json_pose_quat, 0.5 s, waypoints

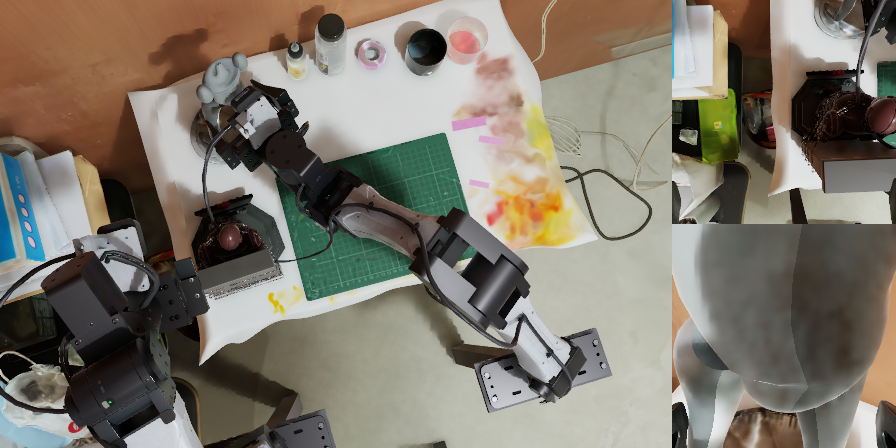R 528 129 117, 86 43 -26, 45 -89 3, 91. L 279 281 311, 47 0 -88, 1 -100 0, 98. Camera 162 79 1157, 14 -5 -99, -28 -96 1
{"right": {"position": [0.528, 0.129, 0.117], "rotation": [0.131, -0.770, -0.195, -0.593], "gripper": 0.091}, "left": {"position": [0.279, 0.281, 0.311], "rotation": [0.001, -0.970, -0.007, -0.242], "gripper": 0.098}}

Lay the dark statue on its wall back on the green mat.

{"right": {"position": [0.526, 0.127, 0.179], "rotation": [0.151, -0.723, -0.167, -0.654], "gripper": 0.092}, "left": {"position": [0.278, 0.281, 0.311]}}
